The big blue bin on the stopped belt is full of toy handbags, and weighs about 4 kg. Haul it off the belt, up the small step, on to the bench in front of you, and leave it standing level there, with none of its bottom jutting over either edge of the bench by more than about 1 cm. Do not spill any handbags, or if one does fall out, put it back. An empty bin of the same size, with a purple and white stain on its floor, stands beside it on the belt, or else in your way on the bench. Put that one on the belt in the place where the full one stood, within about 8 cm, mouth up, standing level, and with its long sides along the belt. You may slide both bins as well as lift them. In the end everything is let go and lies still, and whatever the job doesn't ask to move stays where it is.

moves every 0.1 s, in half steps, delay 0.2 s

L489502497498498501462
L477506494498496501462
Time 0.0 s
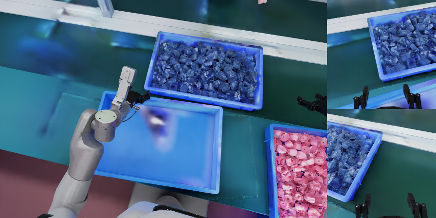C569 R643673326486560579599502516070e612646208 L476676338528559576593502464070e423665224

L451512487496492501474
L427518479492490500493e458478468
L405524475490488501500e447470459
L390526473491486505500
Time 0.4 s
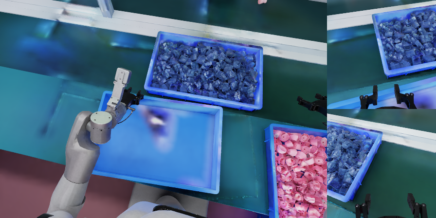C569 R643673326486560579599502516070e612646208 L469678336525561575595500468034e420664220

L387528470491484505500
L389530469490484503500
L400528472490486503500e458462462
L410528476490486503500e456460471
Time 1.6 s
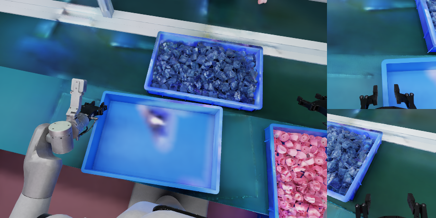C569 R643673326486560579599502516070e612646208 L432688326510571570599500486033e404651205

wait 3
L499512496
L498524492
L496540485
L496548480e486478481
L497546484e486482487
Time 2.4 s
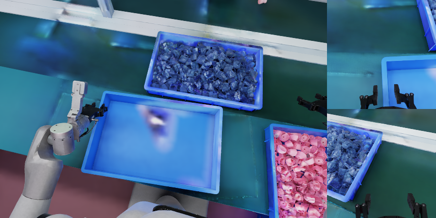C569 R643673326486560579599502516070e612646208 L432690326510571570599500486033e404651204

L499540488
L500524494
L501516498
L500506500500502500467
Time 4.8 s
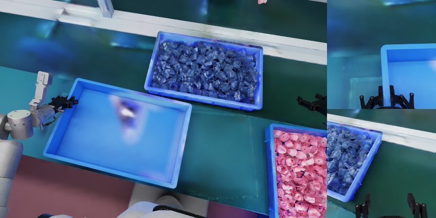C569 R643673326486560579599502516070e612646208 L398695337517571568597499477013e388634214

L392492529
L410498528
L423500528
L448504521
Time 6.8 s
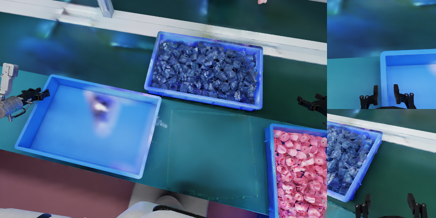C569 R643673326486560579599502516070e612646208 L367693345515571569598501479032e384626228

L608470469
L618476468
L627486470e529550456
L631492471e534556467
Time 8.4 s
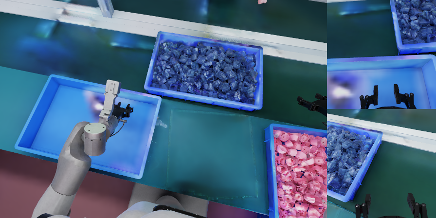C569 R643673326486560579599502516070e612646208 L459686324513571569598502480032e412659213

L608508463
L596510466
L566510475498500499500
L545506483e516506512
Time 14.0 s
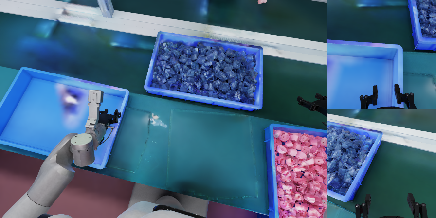C569 R643673326486560579599502516070e612646208 L446691319507569572600499491034e396643206

L386484481508448491500
L388484480508448491500e557524452
L395488468508450491500e561524453
L402490457509448489500
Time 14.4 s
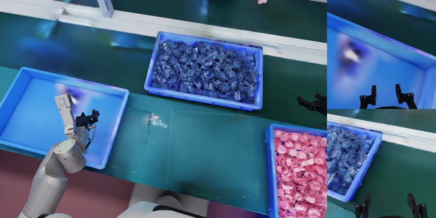C569 R643673326486560579599502516070e612646208 L420686315482565574595492530039e406646192

L409498439507448490500
L416504426508448491500
L420508419508446491500
L422508416508446491500
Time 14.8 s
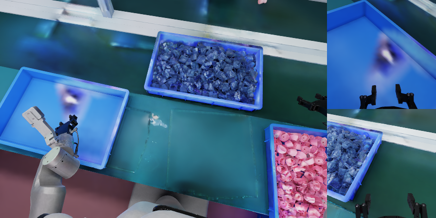C569 R643673326486560579599502516070e612646208 L400685305460563567576483562039e418650183

L420506417508448491500
L419508415508448491500
L428508425508452491500e521496488
L437508433506458492500e504496493
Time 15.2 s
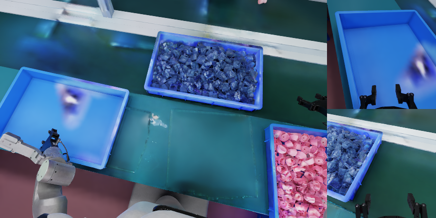C569 R643673326486560579599502516070e612646208 L384687288441563551546475585039e430650176

L454502455503474497500
L469502471502482499500
L485502485500490500500
L495500497e485494498
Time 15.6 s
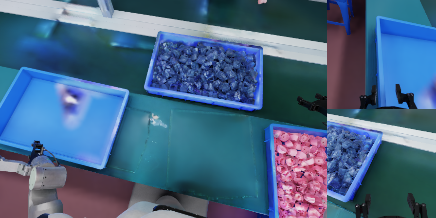C569 R643673326486560579599502516070e612646208 L373688277432564537522470593039e434650175

Le484492496
hold
hold
hold
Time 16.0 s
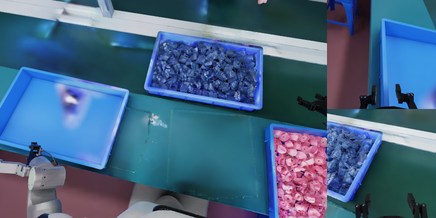C569 R643673326486560579599502516070e612646208 L371688276431563535519469593039e432649175

L501510502499504498500
L501516504499506498500
L502530508
L506542513e478494504
L511546516e474494505
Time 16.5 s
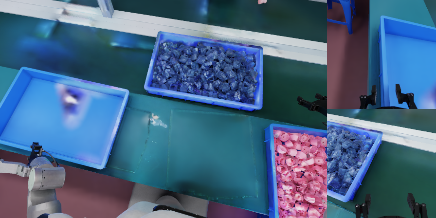C569 R643673326486560579599502516070e612646208 L372690276432564536521470593039e432649174

L512542511
L509528508
L506518507
L502506506502502501462e487494499
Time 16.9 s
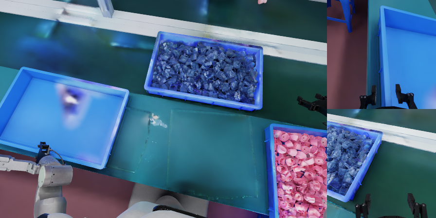C569 R643673326486560579599502516070e612646208 L373698278432564536522470593039e429649176

L501502502502502499462e487492498
L500500500500502500475
L500500500500500500487
L500500500500500500487
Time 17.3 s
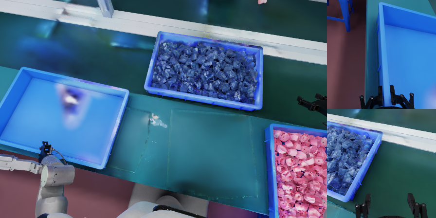C569 R643673326486560579599502516070e612646208 L374700279433564538522469592015e428649176

L500500500500500500487
L501496502498500501490
L501490504
L504478513496500501490
L505468526495500504490
L509464554497500503490
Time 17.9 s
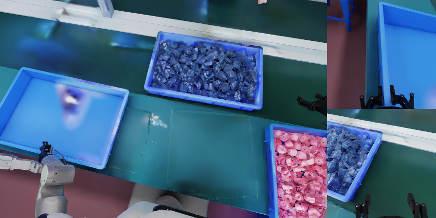C569 R643673326486560579599502516070e612646208 L374700279433565536522471593015e427650178

L515466575499500502490
L521472596
L524478605502500501490e521566610
L526480611e549570621
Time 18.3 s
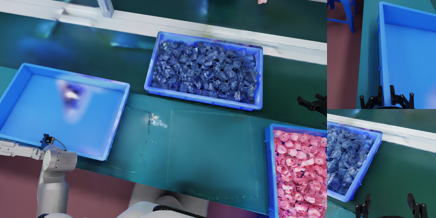C569 R643673326486560579599502516070e612646208 L376696287431566531521477595015e424656188

L530486612504498499490
L530488610
L530490612e573530623
L530492612e563516617
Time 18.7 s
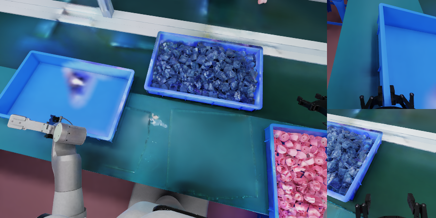C569 R643673326486560579599502516070e612646208 L380694307430565529521479596015e432667210

L532496611503500495490
L530494610
L530492612e538484603
L528490611e546478601
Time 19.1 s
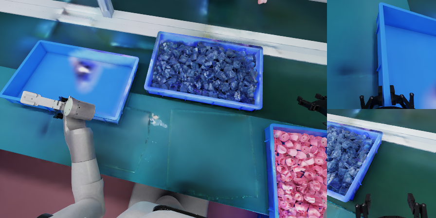C569 R643673326486560579599502516070e612646208 L384694325430566529520479596015e441670230

L534494611
L530492610
L528488611
L524488604e524448589
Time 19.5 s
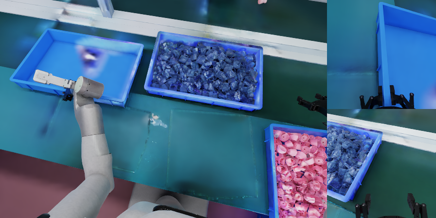C569 R643673326486560579599502516070e612646208 L390694345431566528520480596015e448666250

L522490598e524442585
L523502579
L517508568506500498490
L509516547508500500490
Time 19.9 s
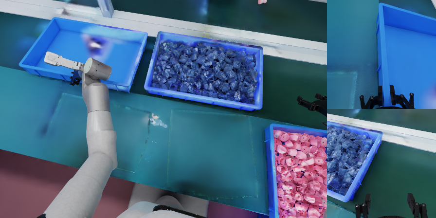C569 R643673326486560579599502516070e612646208 L395696366431566529520479596015e451656268

L506520534510502499490
L503524518510500499490
L501524510512500499490
L500514506508500500490
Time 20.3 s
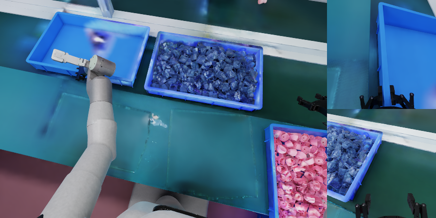C569 R643673326486560579599502516070e612646208 L397701374431565532520474595015e451650274

L499506502
L499498504504500499526
L500494506504500499526
L500492506502500501520
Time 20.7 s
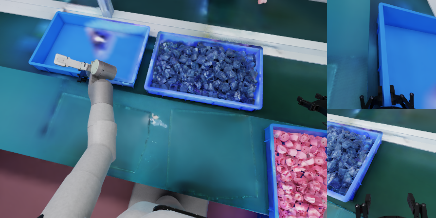C569 R643673326486560579599502516070e612646208 L397705374432564534520471594017e451651274

L501494502502500499505
L501496502
hold
hold
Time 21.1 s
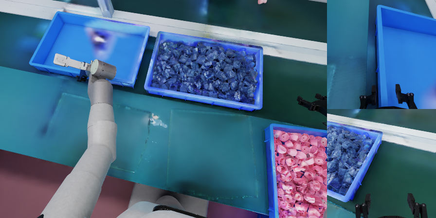C569 R643673326486560579599502516070e612646208 L397704375432564536520469593039e451651273

L503492497
L504482493
R499502502 L516466489501506502500
R495504506 L528454488501510502500
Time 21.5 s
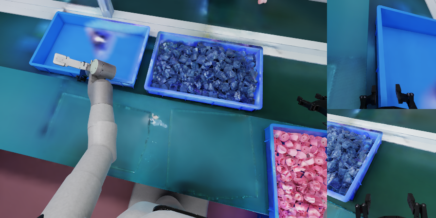C569 R643673326486560579599502516070e612646208 L397703375432564536520469593039e451652272

R489508513499504502462 L558454498499526502493
R485512521499506504462 L580456510499540502493
R479516527499506504473 L604468520499552504495
R476520532497508505491 L617476529499560504500
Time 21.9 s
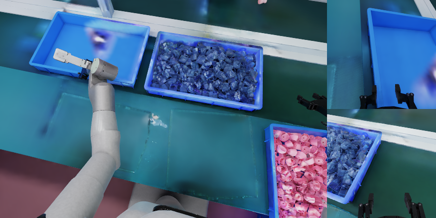C569 R643674327487560579599503514060e611646208 L403695374435564541529470591037e454656267

R473520535497508505500 L620482528499562504500
R471518537498508507500 L618480526499562504500
R467524543498510507500 L615488525497560505500e459508489
R461528551498512507500 L613492524499560504500e454500499
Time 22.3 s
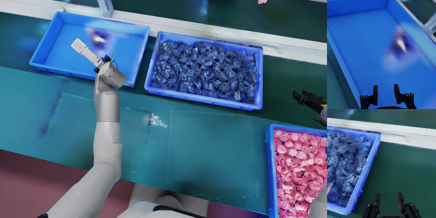C569 R639678334490561579600506507033e606649214 L430690380460564566568473568033e453662259

R451534560497514511500 L610502520500560508500
R447536567495514512500 L613510517498558507500
R442536573495516512500 L615518515495558506500
R441534575497516511500 L611516518497558505500
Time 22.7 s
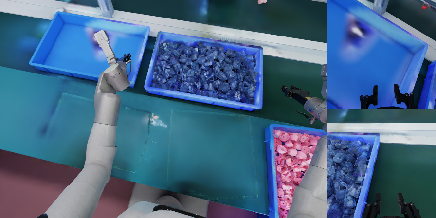C569 R633683342495562578599510498033e600651222 L452689385487563576590474537033e446662258

R444530566498514513500 L598514515498552507500
R453526559497512511500 L583512514498546507500
R467516543500508506500 L557508511499532504500
R475508530499506504500 L529506508499518504500
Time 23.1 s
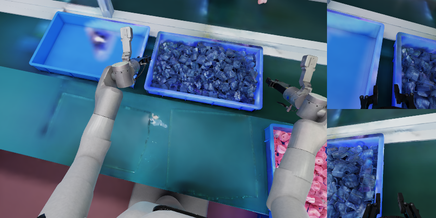C569 R623692357500565576597518485033e589651235 L478693388520565573597477493033e440657265

R491504513 L514502504501508502500
R493498506 L503498503
hold
hold
